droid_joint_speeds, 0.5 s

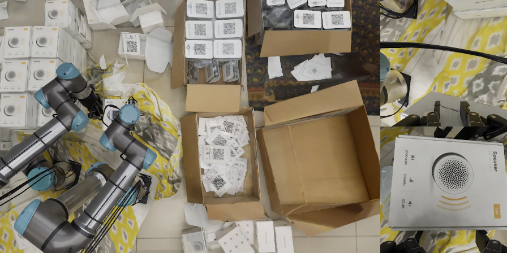R joints 65 -111 123 -101 -77 55, 379 -165 239, 9 20 -98, 98 17 12, 73. L joints 56 -91 108 -94 -116 46, 352 -20 237, -41 -25 -88, 88 16 -46, 31. Camera 250 -476 1529, 10 2 -100, 18 -98 0

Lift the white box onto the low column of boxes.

[0.09, -0.03, -0.05, 0.07, 0.02, 0.10, 0.16, 0.06, -0.06, -0.03, 0.12, 0.01, 0.07, 0.65]
